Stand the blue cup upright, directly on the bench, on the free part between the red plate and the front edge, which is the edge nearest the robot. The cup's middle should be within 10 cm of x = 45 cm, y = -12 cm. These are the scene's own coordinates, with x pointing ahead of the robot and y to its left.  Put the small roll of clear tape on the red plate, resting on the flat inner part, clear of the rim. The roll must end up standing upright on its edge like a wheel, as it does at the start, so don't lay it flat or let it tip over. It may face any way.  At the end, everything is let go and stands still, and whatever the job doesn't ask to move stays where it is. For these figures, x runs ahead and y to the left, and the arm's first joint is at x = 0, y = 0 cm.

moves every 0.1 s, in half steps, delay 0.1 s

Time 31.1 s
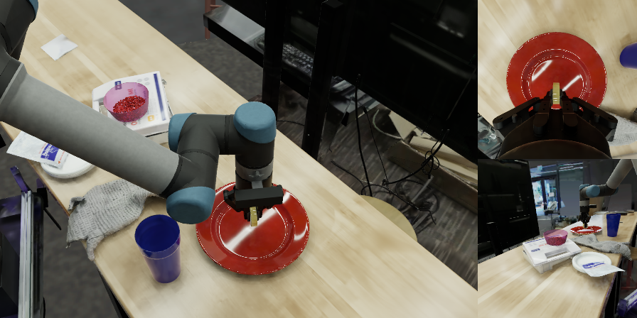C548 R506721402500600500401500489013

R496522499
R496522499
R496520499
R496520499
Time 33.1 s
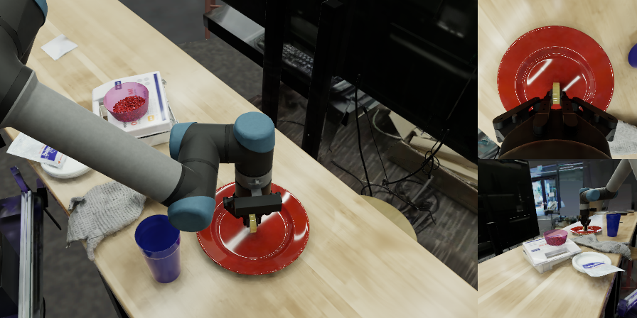C548 R505727402500600500401500489013

hold
hold
R500498500500500500523
R500498500500500500523
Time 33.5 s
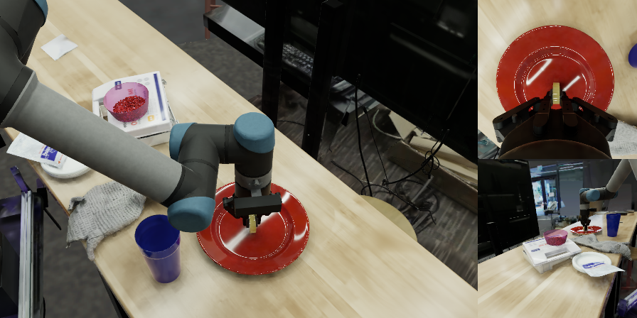C548 R505727402500600500401500489013

R500498500500500500523
R500498500500500500523
R500498500500500500518
hold
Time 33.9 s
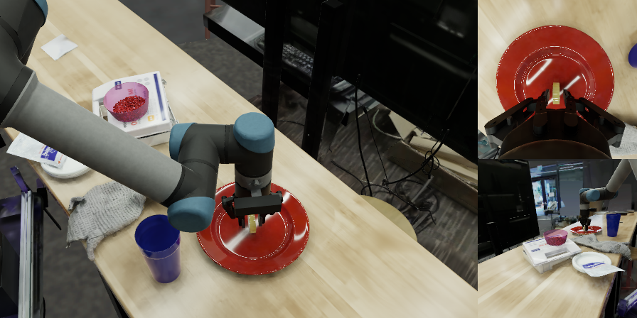C548 R505727402500600500401500489036

hold
hold
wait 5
R502466500500500500514
R502434500500500500514
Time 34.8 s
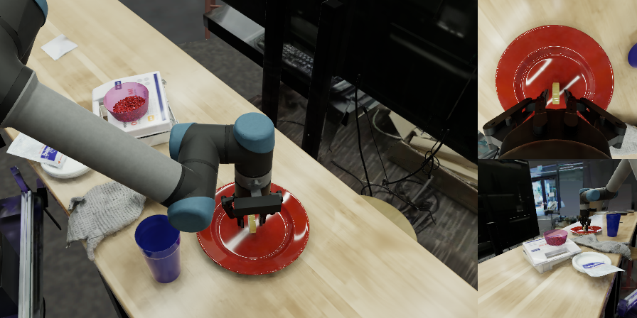C548 R505727403499600500401499489036

R502390500500500500524
R502354500500500498524
R502338500500500498516
R502334500500500498511
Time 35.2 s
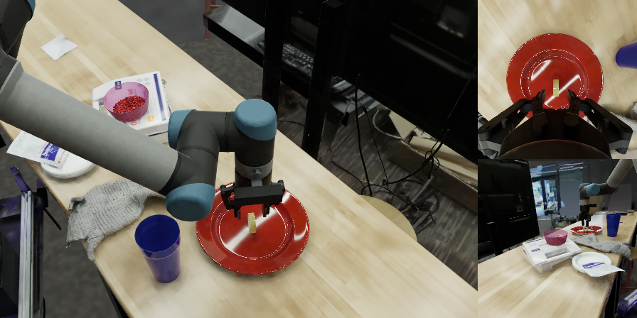C548 R505714402499600500401499489055

R502372500500500498505
R502412500
R502448500
R502472500
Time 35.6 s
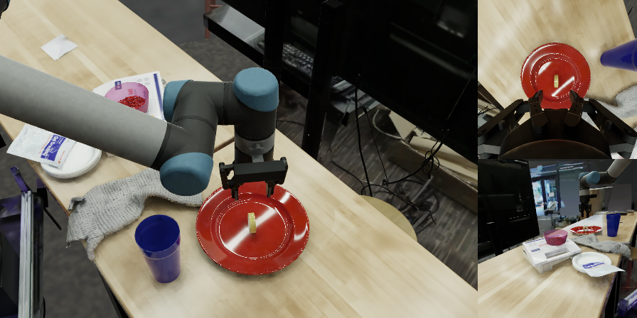C548 R505700402499600500401499489060

R502484500
R502490500
hold
hold
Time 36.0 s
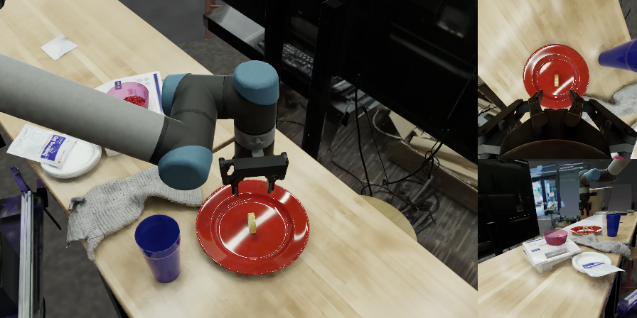C548 R505698402500600500401500489060

hold
R500504500
R500504500
R500504500
